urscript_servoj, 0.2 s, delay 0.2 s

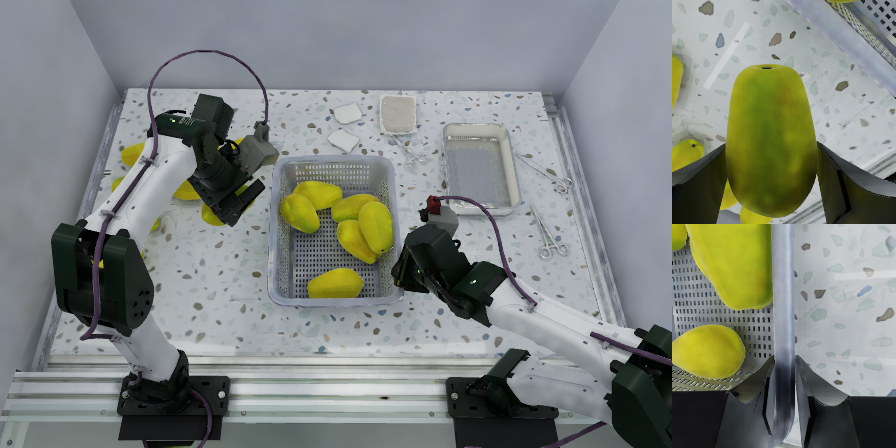R joints 44 63 33 -19 15 44, 222 -119 96, 65 26 -71, 2 -94 -33, 14. L joints -14 98 86 -66 8 36, 326 222 152, 20 -19 -96, -77 -64 -3, 65. Camera -159 7 962, 49 0 -87, 1 -100 0
servoj([0.7671, 1.0917, 0.5830, -0.3310, 0.2675, 0.7601]) # right
rq_move(212) # right
servoj([-0.2439, 1.7071, 1.5074, -1.1539, 0.1328, 0.6323]) # left
rq_move(63) # left

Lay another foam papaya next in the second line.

rq_move(255) # right
servoj([-0.0466, 1.7248, 1.4763, -1.1757, 0.2618, 1.1208]) # left
rq_move(149) # left
